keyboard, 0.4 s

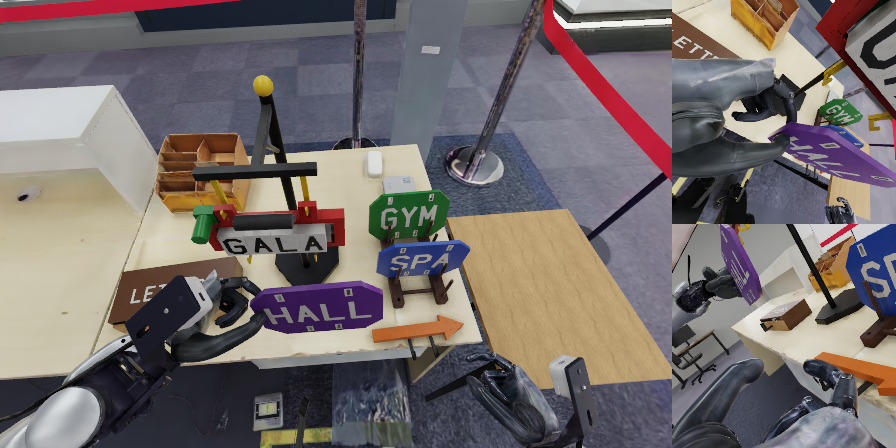R 199 532 87, -93 0 37, 32 53 78, 36, tips 72 96 128, 60 140 130, 38 110 68, 21 117 74, -1 120 70. L -114 408 144, 95 31 0, 5 -13 -99, 6, tips 54 -122 122, 41 -135 132, 17 -115 74, -1 -124 83, -22 -128 77. Camera 638, -3 82 58, 100 3 0

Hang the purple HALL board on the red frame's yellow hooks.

R> a2 f3 w4 k1 q2 l4 z4 L> a20 r9 w8 i3 j2 x6
